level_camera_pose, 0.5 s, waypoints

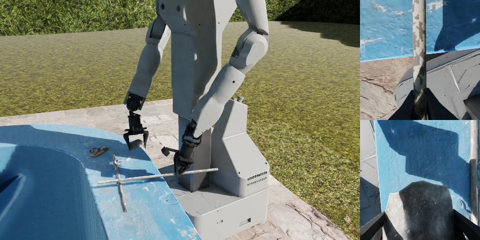R -205 792 1788, 11 90 -43, -97 1 -24, 71. L -10 839 1608, -34 94 -7, -22 0 98, 13. Base. Camera 884, 0 34 94, 100 0 0
R449698697511590457403501476071 L497710652466594493478500598013 B500500500

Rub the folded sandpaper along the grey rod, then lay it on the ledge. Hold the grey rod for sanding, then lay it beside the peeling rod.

R448698691512589457403501476064 L490708640468595503513501599000
